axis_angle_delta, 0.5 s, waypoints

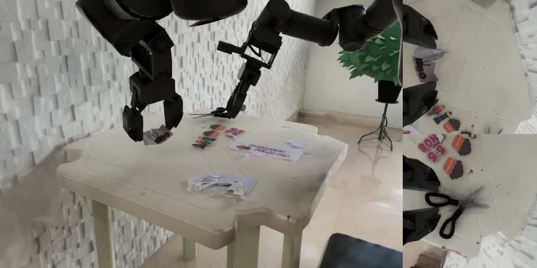R 464 -174 24, 34 22 -91, 52 -85 -1, 31. L 497 167 51, 23 -27 -93, -43 -89 15, 65. Camera 40 716 305, 48 -81 -34, -86 -51 0

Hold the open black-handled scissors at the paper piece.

right position: 0.1 0.0 1.6; rotation: -0.27 -0.90 0.34 0.3; gripper: 0.6
left position: 0.5 -0.2 0.4; rotation: -0.20 -0.20 -0.96 4.8; gripper: 4.6
